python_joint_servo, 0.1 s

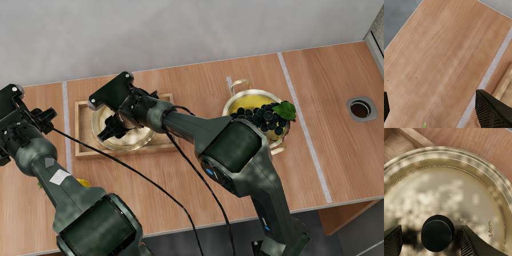R joints 40 117 -79 -9 33 13, 370 151 49, 36 24 -90, 56 -83 1, 49. L joints 33 85 -61 1 41 -1, 300 361 164, 41 29 -87, 57 -82 -1, 78. Camera -127 55 973, 44 -7 -90, -15 -99 0
right.servo_j([0.696, 2.038, -1.375, -0.149, 0.573, 0.229])
right.gripper.move(0.049)
left.servo_j([0.570, 1.482, -1.058, 0.009, 0.722, -0.020])
left.gripper.move(0.078)

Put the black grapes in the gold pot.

right.servo_j([0.688, 2.028, -1.383, -0.148, 0.576, 0.225])
right.gripper.move(0.050)
left.gripper.move(0.079)
